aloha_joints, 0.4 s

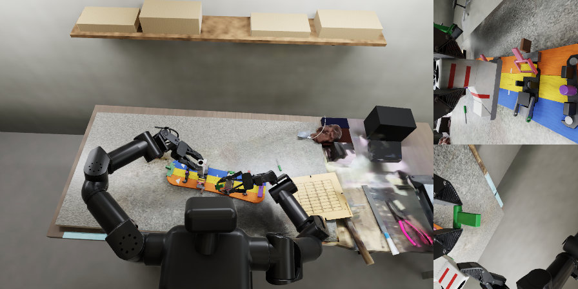R joints 156 -140 -140 -86 -26 -36 70, 349 -30 160, -18 97 -16, 87 24 44, 32. L joints -98 47 -110 -89 -120 -10 59, 455 71 174, -20 -74 -64, 98 -16 -12, 40. Camera -151 -37 1344, 53 2 -85, 5 -100 0
[-1.703, 0.828, -1.925, -1.548, -2.094, -0.169, 1.026, 0.39, 2.730, -2.435, -2.451, -1.494, -0.446, -0.623, 1.220, 0.31]

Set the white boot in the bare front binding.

[-1.587, 0.768, -1.953, -1.437, -2.134, -0.063, 0.996, 0.00, 2.730, -2.435, -2.451, -1.494, -0.446, -0.623, 1.220, 0.00]
